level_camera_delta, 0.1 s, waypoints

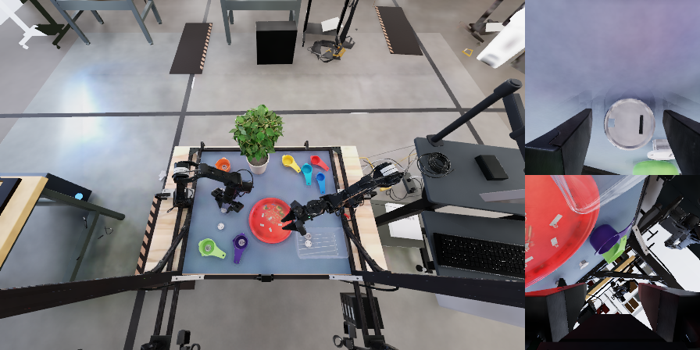R 103 895 161, -87 38 -32, 0 -66 -75, 51. L -215 1018 266, -33 82 -46, 83 2 -56, 48. Camera 1035, 0 90 43, 100 0 0

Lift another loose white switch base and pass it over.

R500500500500501499501 L500501499500500501452
